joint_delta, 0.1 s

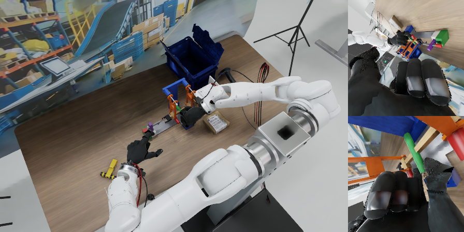R joints -53 -55 19 -89 -131 -21 -22, 429 -3 54, 50 -2 -87, -3 -100 0, 12, tips -6 -127 187, -6 -157 187, -19 -128 102, 4 -122 105, 16 -120 95. L joints 78 -2 -27 -98 12 -48 43, 316 253 213, -14 -93 -33, 98 -18 9, 67, tips -39 94 196, -37 180 201, -21 118 118, -1 114 120, 10 115 110. Camera -109 453 1187, 43 -31 -85, -58 -81 0

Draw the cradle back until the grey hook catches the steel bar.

R499490501498503492515488t500500500 L500500500500500500500503t500500500i500500500r500500500l500500500
